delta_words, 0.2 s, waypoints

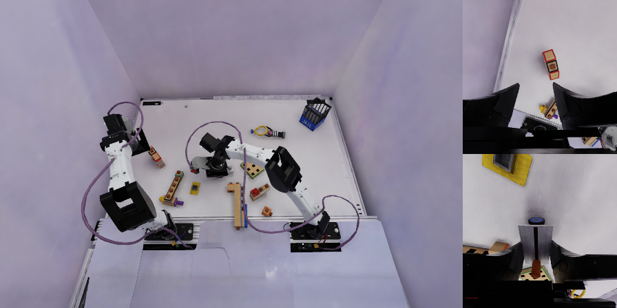R -80 927 448, -35 93 -7, -27 -3 96, 49. L -423 785 480, -24 83 51, 91 0 42, 74. Camera 953, -2 86 51, 100 2 0

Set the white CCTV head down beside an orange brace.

R right 0 tipaway 0 close 34 L tipaway 0 close 1
